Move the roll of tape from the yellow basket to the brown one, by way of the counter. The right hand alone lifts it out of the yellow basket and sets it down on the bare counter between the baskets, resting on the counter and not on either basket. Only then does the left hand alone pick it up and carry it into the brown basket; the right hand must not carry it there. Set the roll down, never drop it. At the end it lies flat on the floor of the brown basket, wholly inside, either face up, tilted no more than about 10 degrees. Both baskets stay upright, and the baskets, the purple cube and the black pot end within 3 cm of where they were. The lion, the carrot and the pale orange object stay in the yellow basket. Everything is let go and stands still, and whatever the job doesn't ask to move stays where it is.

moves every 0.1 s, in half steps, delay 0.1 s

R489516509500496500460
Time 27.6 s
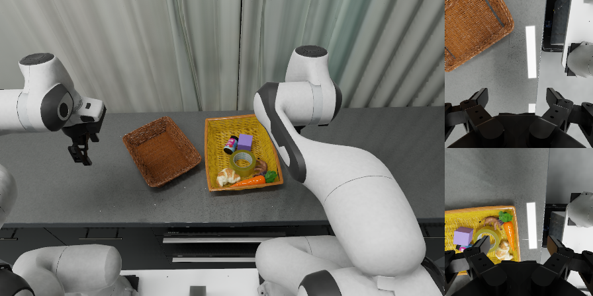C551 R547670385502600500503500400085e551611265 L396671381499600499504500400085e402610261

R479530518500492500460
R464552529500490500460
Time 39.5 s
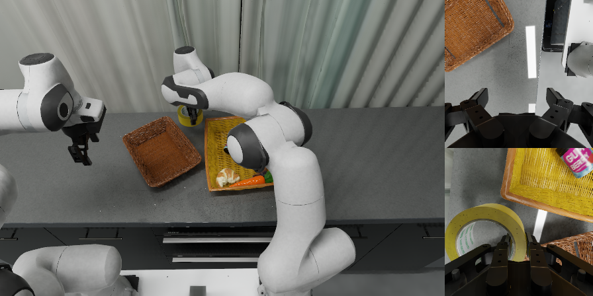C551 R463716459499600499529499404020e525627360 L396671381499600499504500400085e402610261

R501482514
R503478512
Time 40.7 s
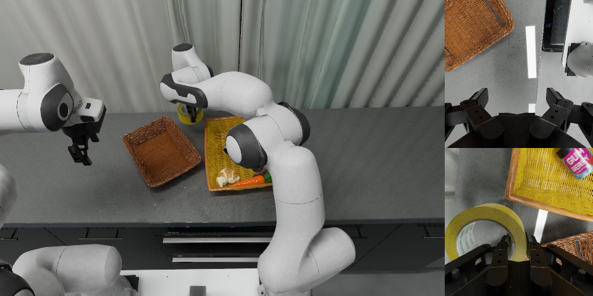C551 R463715461501600499528499404020e525629360 L396671381499600499504500400085e402610261

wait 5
R502518498
R502534498
R502560498
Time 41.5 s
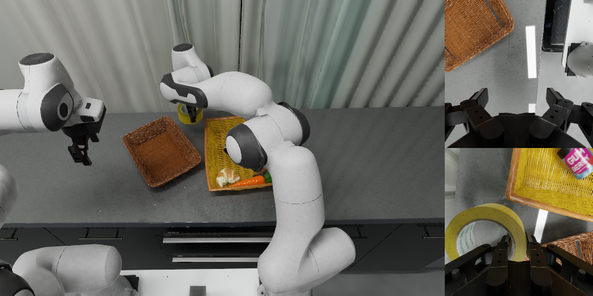C551 R463715461501600499528499404020e525629361 L396671381499600499504500400085e402610261

R502582498
R501592492
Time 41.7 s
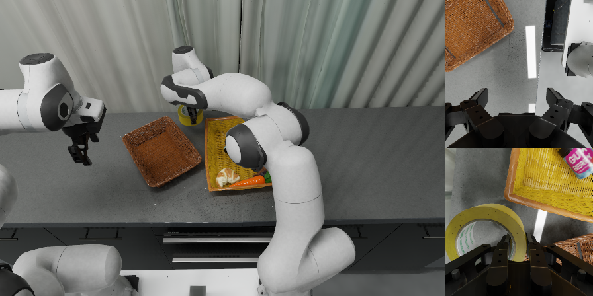C551 R463718461501600498528498404020e524630361 L396671381499600499504500400085e402610261

R503590486
R503562486
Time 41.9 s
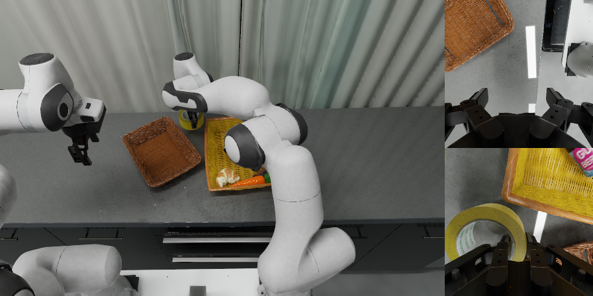C551 R463725460501600498528498404020e524631363 L396671381499600499504500400085e402610261

R506546477
R508532475
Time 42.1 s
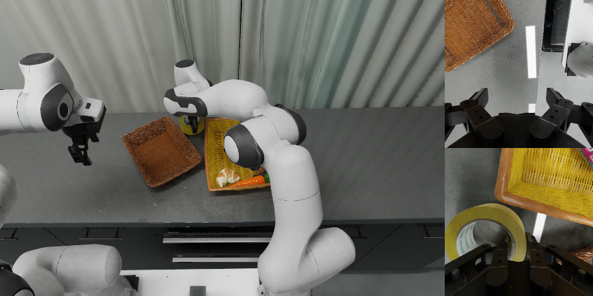C551 R464731459501600498528498404020e524632363 L396671381499600499504500400085e402610261

R510526473
R512522471
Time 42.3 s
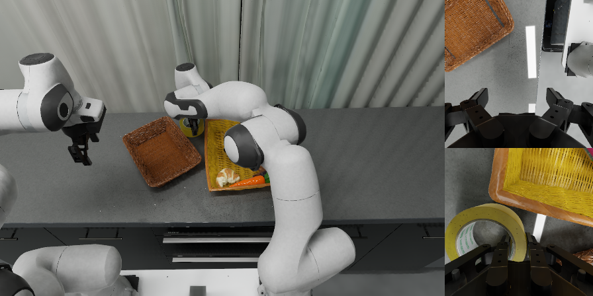C551 R463735458501600498528498404020e524632363 L396671381499600499504500400085e402610261

R514516471
R514510471
